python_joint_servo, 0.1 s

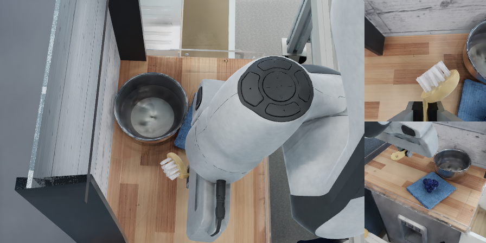R joints 11 13 2 -165 5 193 54, 380 78 79, 26 5 -97, -1 -100 -5, 3. Camera 387 279 798, 2 -37 -93, -100 -5 0
arm.servo_j([0.195, 0.234, 0.030, -2.876, 0.081, 3.375, 0.944])
arm.gripper.move(0.003)

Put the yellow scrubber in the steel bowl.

arm.servo_j([-0.130, 0.211, 0.216, -2.838, -0.083, 3.266, 1.039])
arm.gripper.move(0.000)
